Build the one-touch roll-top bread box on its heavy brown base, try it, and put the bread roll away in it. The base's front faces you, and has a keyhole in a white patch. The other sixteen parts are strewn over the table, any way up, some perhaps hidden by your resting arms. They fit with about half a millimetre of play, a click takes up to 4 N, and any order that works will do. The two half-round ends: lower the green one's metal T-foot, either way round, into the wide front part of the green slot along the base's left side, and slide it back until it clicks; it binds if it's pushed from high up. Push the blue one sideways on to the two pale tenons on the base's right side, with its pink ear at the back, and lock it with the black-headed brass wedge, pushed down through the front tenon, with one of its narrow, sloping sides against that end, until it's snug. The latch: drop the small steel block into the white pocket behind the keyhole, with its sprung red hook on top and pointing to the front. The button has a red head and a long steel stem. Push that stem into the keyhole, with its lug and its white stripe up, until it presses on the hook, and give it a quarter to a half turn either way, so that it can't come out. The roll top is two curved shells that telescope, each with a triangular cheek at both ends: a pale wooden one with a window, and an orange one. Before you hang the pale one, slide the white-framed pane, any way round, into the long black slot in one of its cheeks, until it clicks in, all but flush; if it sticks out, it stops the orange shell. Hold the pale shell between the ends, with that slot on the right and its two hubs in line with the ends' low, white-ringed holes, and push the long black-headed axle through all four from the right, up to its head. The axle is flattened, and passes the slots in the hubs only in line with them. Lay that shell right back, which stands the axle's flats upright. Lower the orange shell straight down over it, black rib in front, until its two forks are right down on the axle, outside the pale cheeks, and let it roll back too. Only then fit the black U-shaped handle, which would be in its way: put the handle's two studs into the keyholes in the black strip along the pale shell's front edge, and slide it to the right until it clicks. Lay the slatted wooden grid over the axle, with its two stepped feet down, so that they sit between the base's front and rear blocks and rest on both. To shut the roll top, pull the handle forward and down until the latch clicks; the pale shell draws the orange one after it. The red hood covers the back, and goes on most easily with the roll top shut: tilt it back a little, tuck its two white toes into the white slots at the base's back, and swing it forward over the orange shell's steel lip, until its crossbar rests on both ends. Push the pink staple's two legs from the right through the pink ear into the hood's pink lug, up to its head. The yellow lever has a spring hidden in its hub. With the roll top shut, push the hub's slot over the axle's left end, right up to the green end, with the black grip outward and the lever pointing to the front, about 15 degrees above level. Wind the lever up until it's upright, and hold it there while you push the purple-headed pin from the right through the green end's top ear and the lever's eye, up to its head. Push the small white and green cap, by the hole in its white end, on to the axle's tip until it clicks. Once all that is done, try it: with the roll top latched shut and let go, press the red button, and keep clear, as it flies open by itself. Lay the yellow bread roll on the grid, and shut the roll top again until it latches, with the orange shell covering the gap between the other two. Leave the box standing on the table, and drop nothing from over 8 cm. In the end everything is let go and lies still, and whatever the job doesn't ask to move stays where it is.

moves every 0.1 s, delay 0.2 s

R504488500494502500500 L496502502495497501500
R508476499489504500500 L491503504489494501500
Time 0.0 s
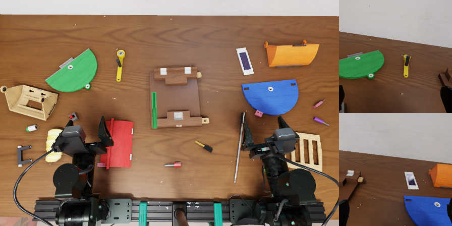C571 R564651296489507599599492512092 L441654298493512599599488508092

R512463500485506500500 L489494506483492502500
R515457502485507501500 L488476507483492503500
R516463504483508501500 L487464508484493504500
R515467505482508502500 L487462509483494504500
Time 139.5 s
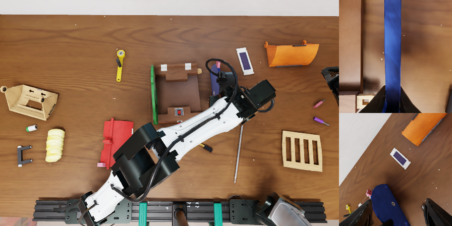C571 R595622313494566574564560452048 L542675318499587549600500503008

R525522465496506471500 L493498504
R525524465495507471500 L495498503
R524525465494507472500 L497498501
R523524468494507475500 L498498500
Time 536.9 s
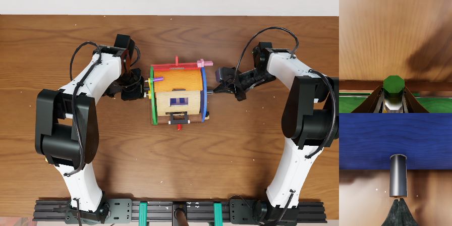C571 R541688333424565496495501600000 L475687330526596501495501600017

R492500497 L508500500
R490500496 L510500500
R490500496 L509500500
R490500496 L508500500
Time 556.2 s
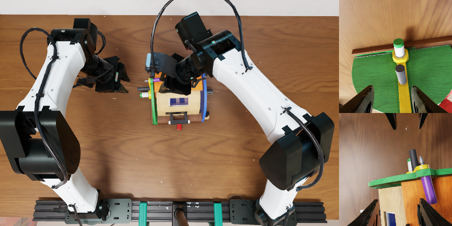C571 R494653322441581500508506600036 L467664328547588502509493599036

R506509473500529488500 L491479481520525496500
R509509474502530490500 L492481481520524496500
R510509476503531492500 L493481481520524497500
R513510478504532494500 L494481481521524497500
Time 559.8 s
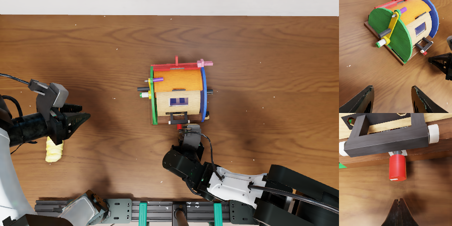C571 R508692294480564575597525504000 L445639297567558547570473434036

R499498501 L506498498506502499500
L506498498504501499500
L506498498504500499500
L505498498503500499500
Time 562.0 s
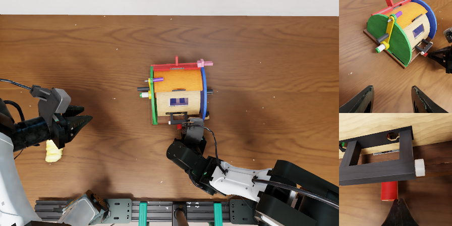C571 R510691299481563576597525503000 L447639296568554550568479430036

R491500504
R491500504
R493500503
R493498502
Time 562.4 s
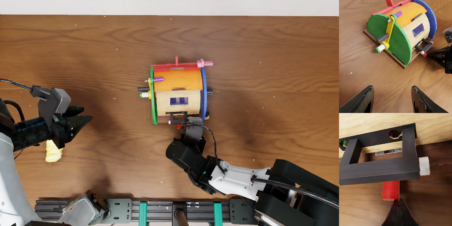C571 R510691299481563575597525504000 L447639296568554550568479430036

R493497502
R498499500
hold
hold
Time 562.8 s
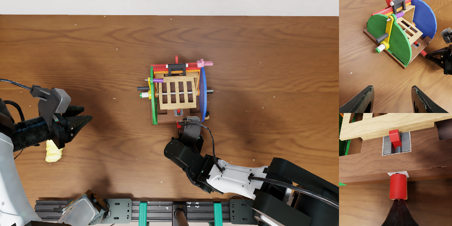C571 R508691299479563575596526504000 L447639296568554550568479430036

hold
R501498490502500500500 L485505499500497504500
R501497479 L471510497499493507500
R503497479 L473510497499493507500
R512486489498500496500 L472517495497493508540
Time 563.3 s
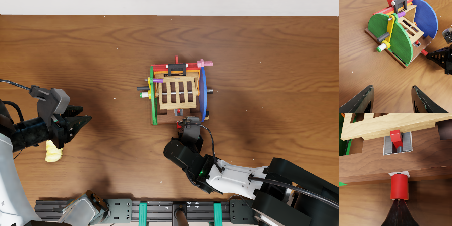C571 R507691298479563575596526505000 L445639296566555552570480432036

R522476498495499492500 L469524493495491508540
R516469503496497495500 L470526492494490508535
R510464512496493496500 L470528490493489507517
R514471514492489492500 L470529488491487507508
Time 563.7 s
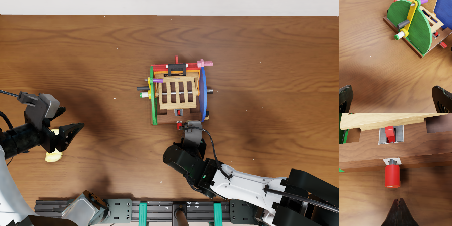C571 R511686295484567573598519505000 L435644295555561557579485440080

R513478512492488492500 L474525488492488506500
R512477511491485493500 L475524486491487505500
R516478509490482493500 L474525486491486505500
R516478508491483494500 L476524486491487504500
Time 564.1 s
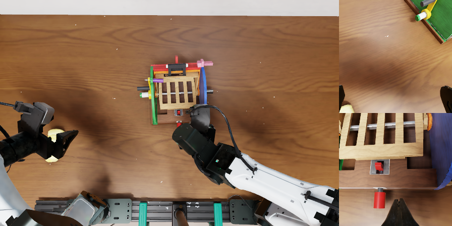C571 R517677302487573567599511508000 L426653292543568559586488451091

R516476506492481497500 L478524485491487504500
R518476503491479498500 L477524485491486504500
R521474503491479498500 L477524484491485504500
R519471501493477501500 L479523484491485503500
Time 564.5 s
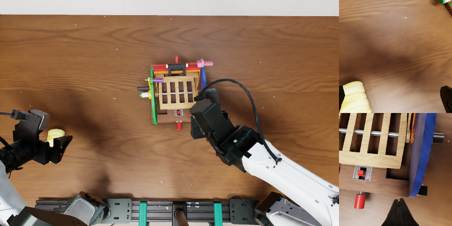C571 R526670306486581557598504517000 L419660289531574559593490464091

R518470499495476503500 L480523483492485503500
R519470496496476505500 L479522483492485503500
R508477495498480505500 L485516487493489502500
R507476493500480507500 L486516487494489501500
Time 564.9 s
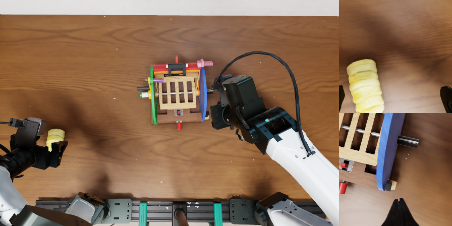C571 R536662309483586548596504528000 L413667285520579558597493477091

R512474490500480508500 L484518486494488502500
R520468490501480509500 L483522484493486502500
R508473492503482509500 L488516487494489501500
R506472491506481510500 L489516488494489501500
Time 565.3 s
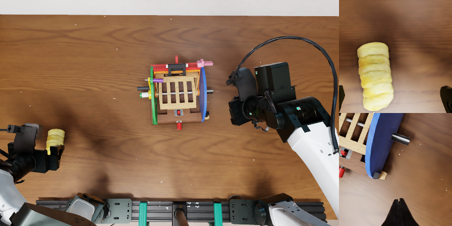C571 R545656309474587541591508541000 L408672282510582556599496488091

R509471487507481512500 L488517489495489502500
R515466487509482513500 L488519488495489501500
R513462487514481514500 L492519493495491500500
R512461486517481515500 L495519499496494499500
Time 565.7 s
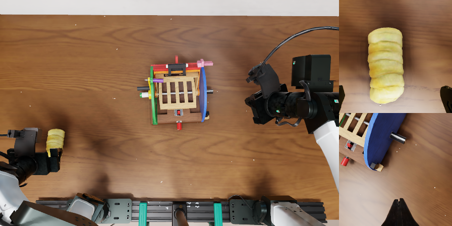C571 R555647308463584539585514551000 L404678279501585553600499500091

R506466487516483514500 L499518501496496498500
R506469488520485515500 L502514500497498497500
R507473489521487515500 L502508499497499498500
R504479490518489514500 L501506499
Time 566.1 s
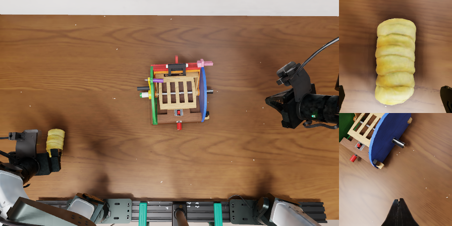C571 R564638304450575543578516561000 L401683279496586552600501506091

R496490491514490512500 L501505499
R492501492509492512500 L501505499
R491509490505495512500 L502505499
R490514489501496512500 L501504499
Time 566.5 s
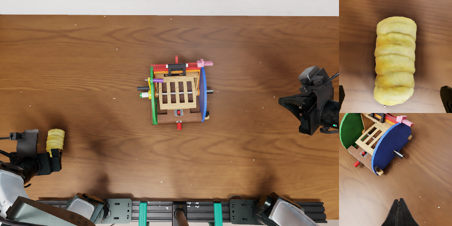C571 R569633302442564551572512568000 L401683279496586551600500507091

R490512490500497511500 L501502500
R491510492500498510500
R492510492500499511500
R492511492500499511500
